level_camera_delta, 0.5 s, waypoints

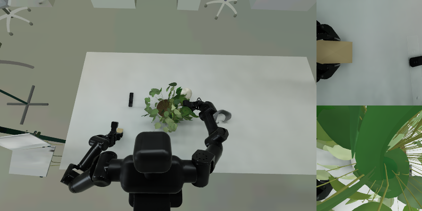R 213 1320 431, -62 79 4, 5 -1 100, 79. L -337 1360 233, 7 91 40, 99 0 -16, 48. Camera 1403, 0 94 34, 100 0 0

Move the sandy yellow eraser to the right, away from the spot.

R500500500500500500501 L633489477499562500454
